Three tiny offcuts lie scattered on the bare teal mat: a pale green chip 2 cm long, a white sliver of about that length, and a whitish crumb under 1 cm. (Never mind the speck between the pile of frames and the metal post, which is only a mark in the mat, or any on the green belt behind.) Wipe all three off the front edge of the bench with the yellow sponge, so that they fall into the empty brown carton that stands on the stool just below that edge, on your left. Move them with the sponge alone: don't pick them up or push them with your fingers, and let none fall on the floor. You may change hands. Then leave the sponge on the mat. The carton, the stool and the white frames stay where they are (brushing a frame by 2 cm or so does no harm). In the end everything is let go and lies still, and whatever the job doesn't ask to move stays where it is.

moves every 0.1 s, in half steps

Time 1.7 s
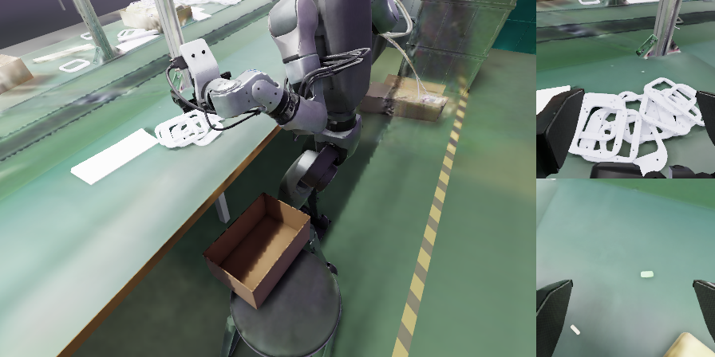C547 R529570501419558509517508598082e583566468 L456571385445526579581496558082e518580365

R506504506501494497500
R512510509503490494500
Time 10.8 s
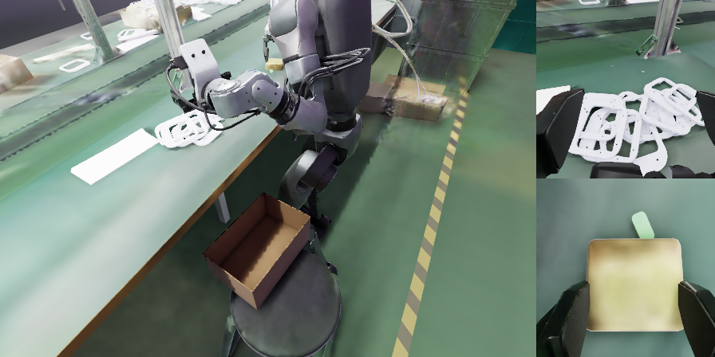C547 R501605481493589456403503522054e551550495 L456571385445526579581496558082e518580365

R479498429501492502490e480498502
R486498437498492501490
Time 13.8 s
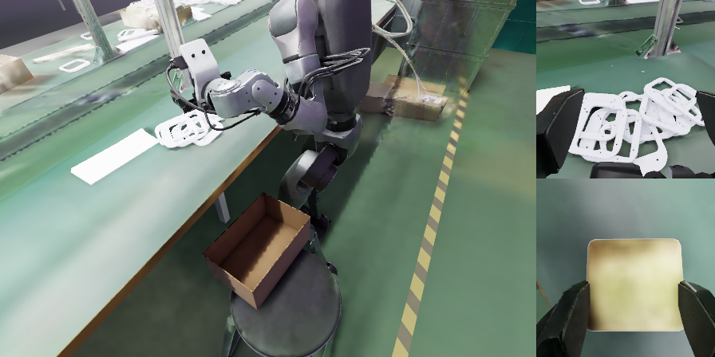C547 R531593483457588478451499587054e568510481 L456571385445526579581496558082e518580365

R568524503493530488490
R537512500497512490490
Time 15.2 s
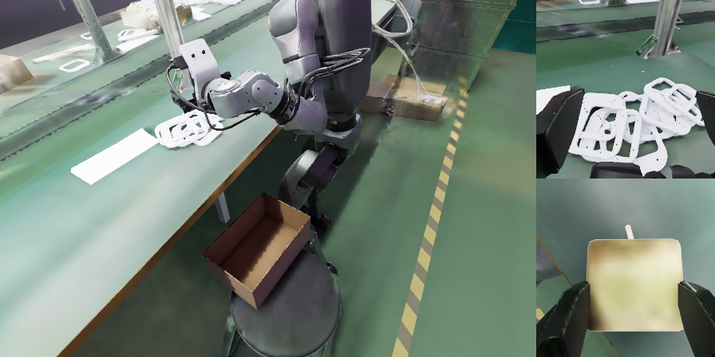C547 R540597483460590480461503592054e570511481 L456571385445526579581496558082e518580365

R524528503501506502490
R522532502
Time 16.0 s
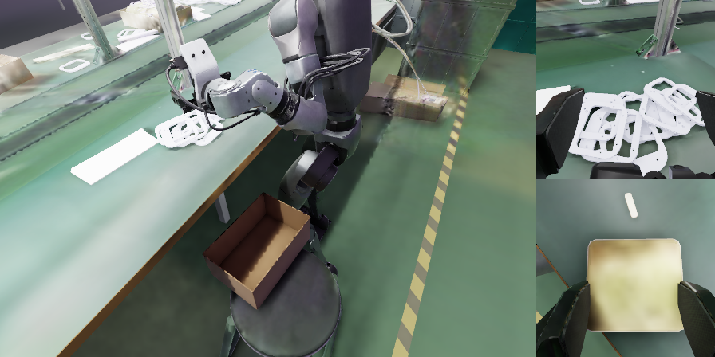C547 R543604484459590483465502594054e570516485 L456571385445526579581496558082e518580365

R501502497
R501502497
R501502497
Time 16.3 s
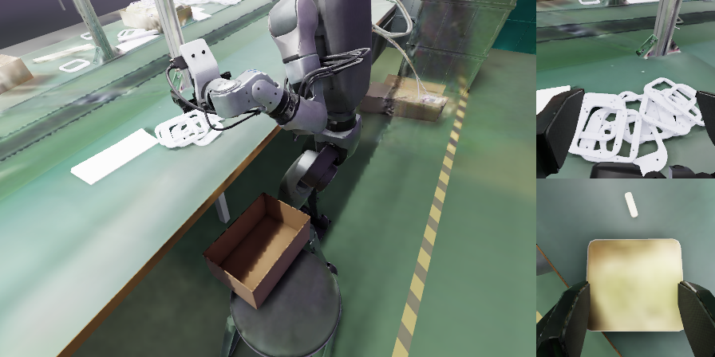C547 R543604484460590483465502594054e570516485 L456571385445526579581496558082e518580365

hold
hold
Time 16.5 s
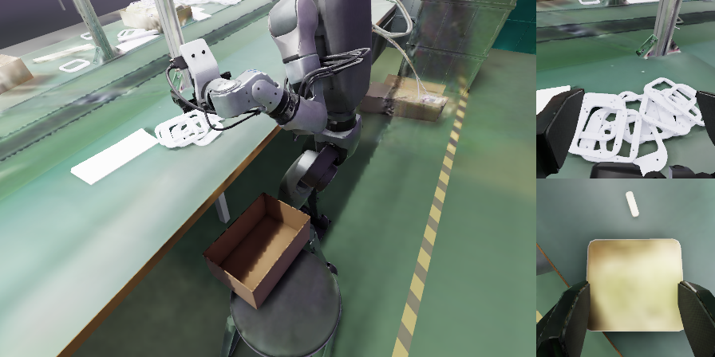C547 R544604484460590482465502594054e570517485 L456571385445526579581496558082e518580365

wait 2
R494500497
R488500495
R474500489
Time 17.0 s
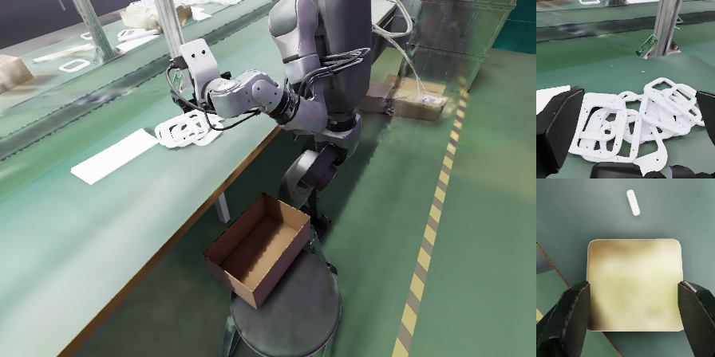C547 R543604484461590483464502593054e570517485 L456571385445526579581496558082e518580365

R456500483
R439500477
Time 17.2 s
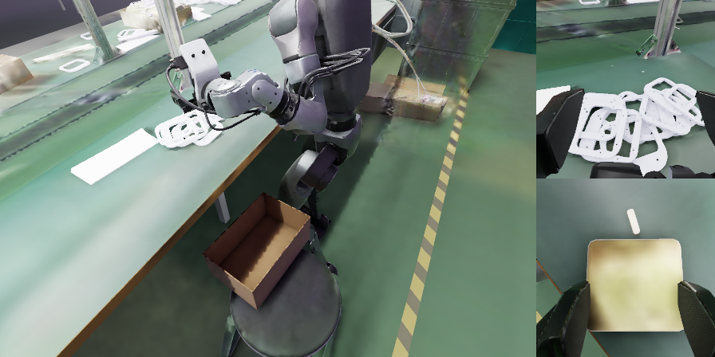C547 R539605483460590483464502593054e570517486 L456571385445526579581496558082e518580365

R428498474
R422498470501498502490
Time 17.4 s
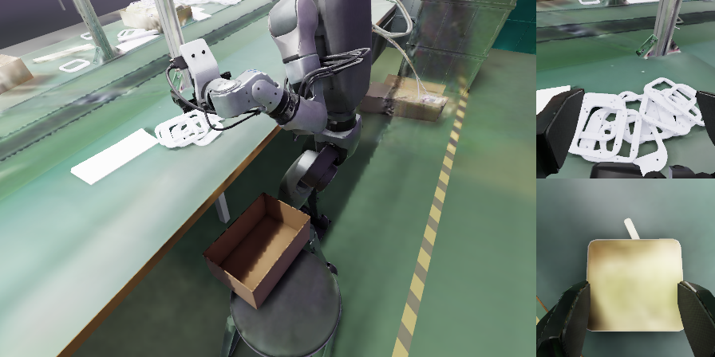C547 R533605480460590483464502593054e570519487 L456571385445526579581496558082e518580365

R420498467
R420498467500494500490
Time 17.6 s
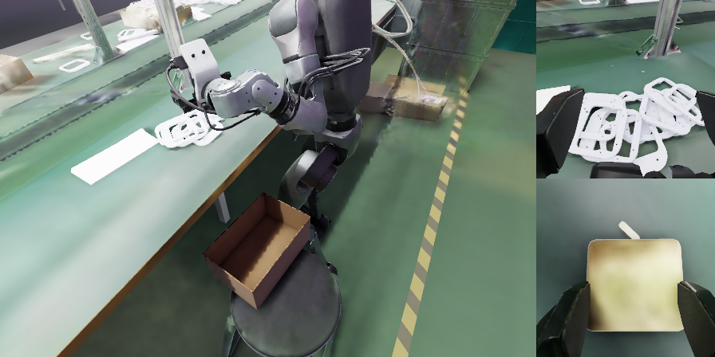C547 R526605478459590482463501593054e569523489 L456571385445526579581496558082e518580365

R420498467500492500490
R423498467499490498490
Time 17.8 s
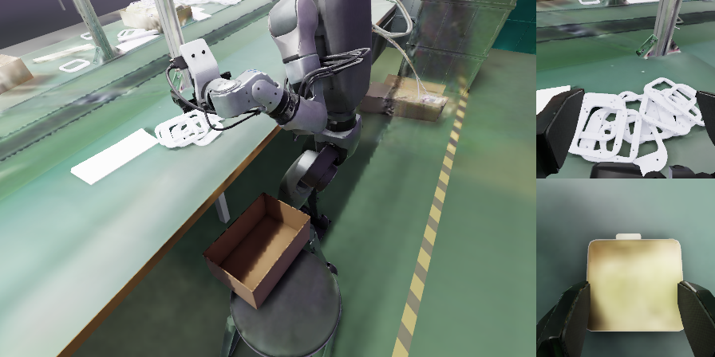C547 R518605474460589480460502592054e566528492 L456571385445526579581496558082e518580365

R423498469501488497490
R423498469501484497490
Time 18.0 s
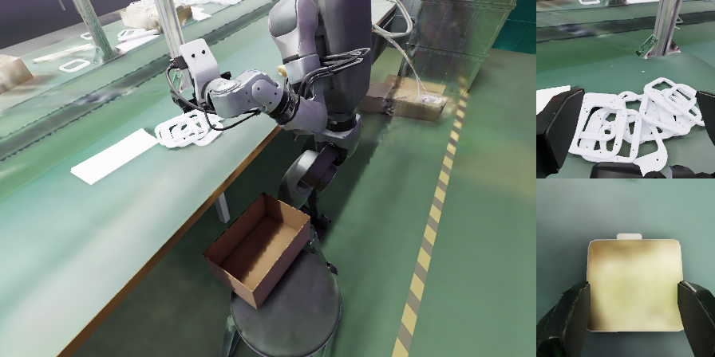C547 R511605471461589478455503589054e561534495 L456571385445526579581496558082e518580365

R425498473503482498490
R435498477503478498490
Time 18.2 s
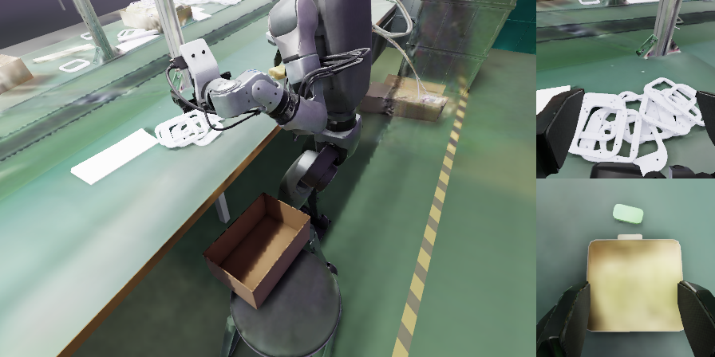C547 R506605468462589476451503587054e555538496 L456571385445526579581496558082e518580365

R441498480503478498490
R449498487502472499490e449528499
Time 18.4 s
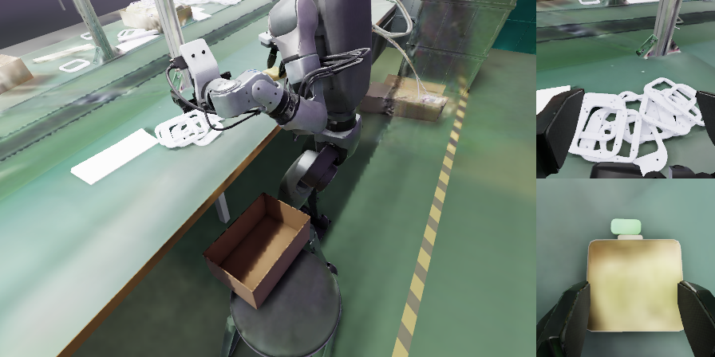C547 R499605465465589472443503582054e548542497 L456571385445526579581496558082e518580365

R457496489502466499490e457520496
R459496493503460501490
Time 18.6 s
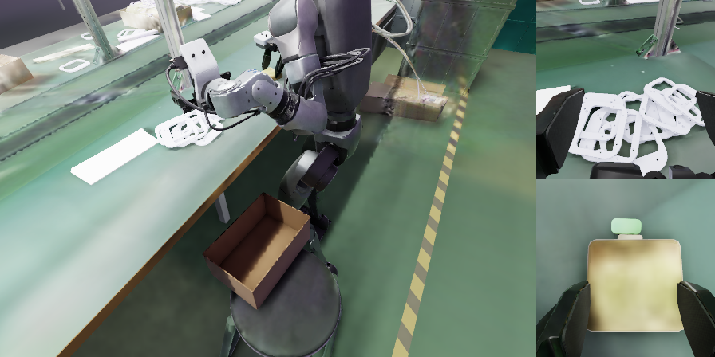C547 R496605464469590468434504575054e544544497 L456571385445526579581496558082e518580365

R457496489504454503490
R457496485502452503490
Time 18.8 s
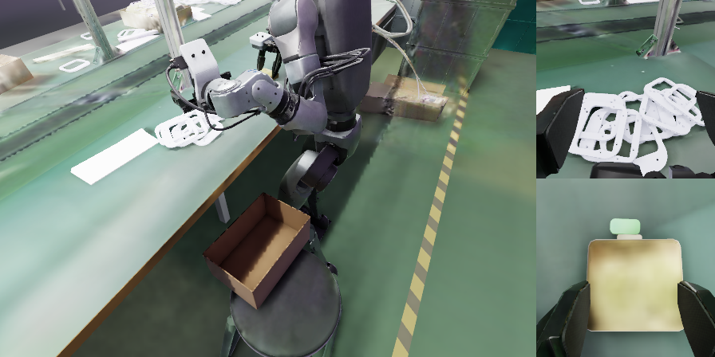C547 R493605462473590465425503566054e540544496 L456571385445526579581496558082e518580365

R459496484501452502490
R461496483501450502490
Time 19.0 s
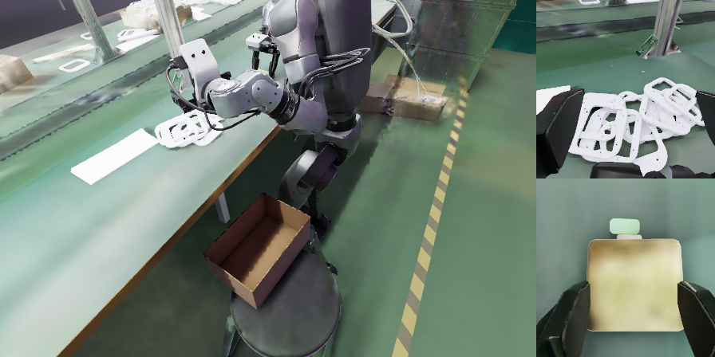C547 R489605461479590461416504554054e536544495 L456571385445526579581496558082e518580365

R463496484501448502490
R464496481502444503490
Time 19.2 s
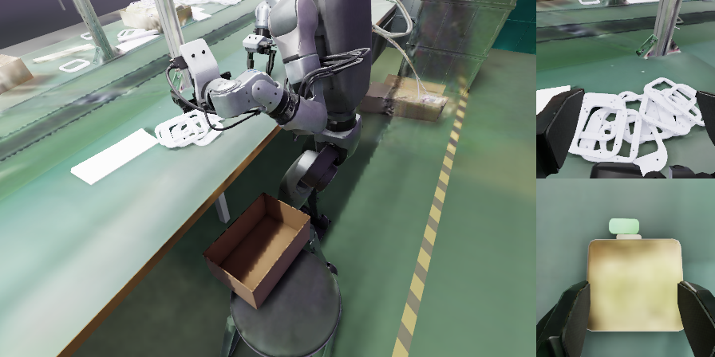C547 R487605459486590458408504540054e532544494 L456571385445526579581496558082e518580365

R465496478502440503490
R468496475502438503490
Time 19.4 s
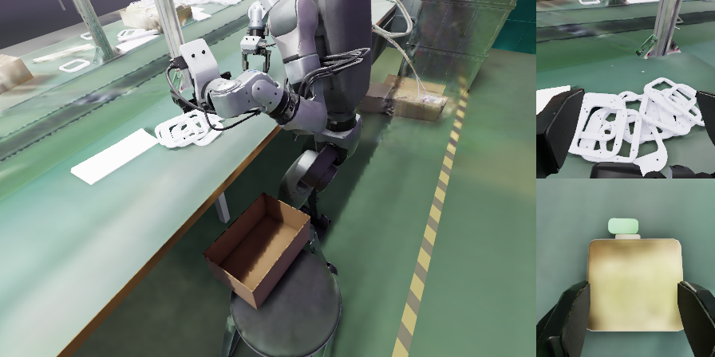C547 R484605457493590456403503522054e528544492 L456571385445526579581496558082e518580365

R471496473501436502490
R474496469499438503490e452520467
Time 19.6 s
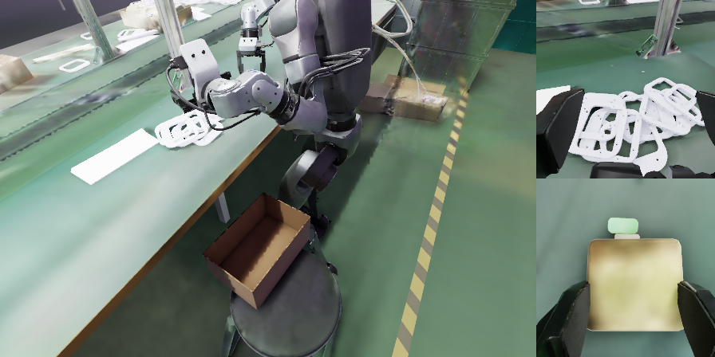C547 R482605454502590456400504503054e523545490 L456571385445526579581496558082e518580365

R476496465499438503490e451520461
R481496458499442503490
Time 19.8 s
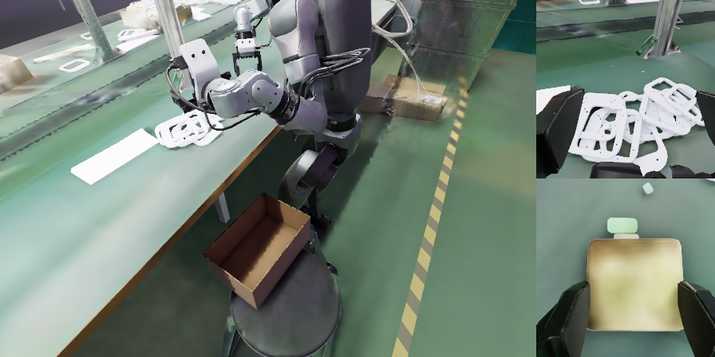C547 R480605452509590457401503485054e519547487 L456571385445526579581496558082e518580365

R488496449499444503490
R496496447498448501490
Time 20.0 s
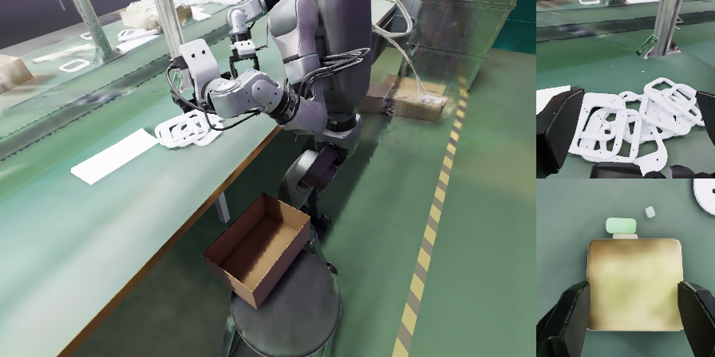C547 R479605447516590459405503470054e515548483 L456571385445526579581496558082e518580365

R501496452500454500490
R505496459500468500490
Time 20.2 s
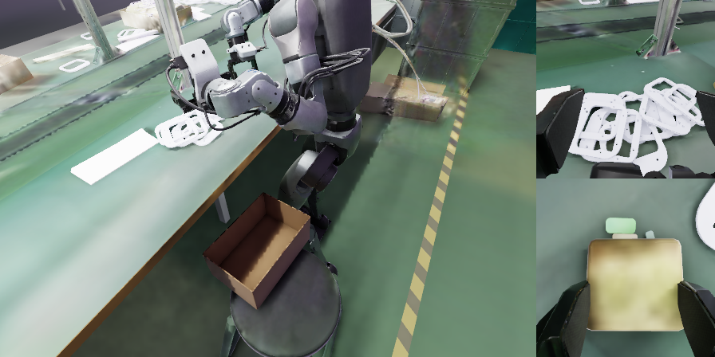C547 R480605444521590461409503458054e512548480 L456571385445526579581496558082e518580365

R507496464498482501490
R514496467498504501490
